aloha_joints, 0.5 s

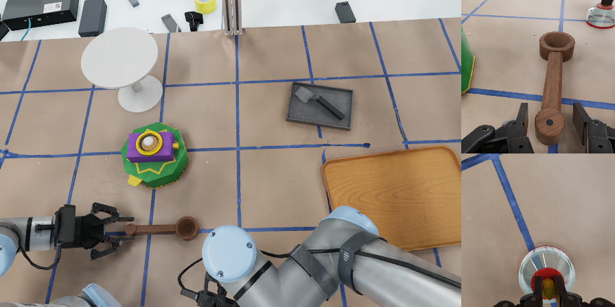R joints 132 -85 130 -135 -90 242, 223 6 56, -1 0 -100, 34 94 -1, 14. L joints -40 -96 -148 -74 50 149, 318 280 31, 12 -84 -52, -99 -14 0, 46. Camera 180 -19 796, 41 4 -91, -2 -100 -5
[-0.706, -1.678, -2.575, -1.288, 0.874, 2.608, 0.53, 2.308, -1.484, 2.262, -2.355, -1.579, 4.231, 0.16]

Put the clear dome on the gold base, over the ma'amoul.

[-0.645, -1.349, -2.398, -1.825, 0.918, 2.663, 1.00, 2.279, -1.529, 1.979, -2.034, -1.578, 4.201, 0.06]
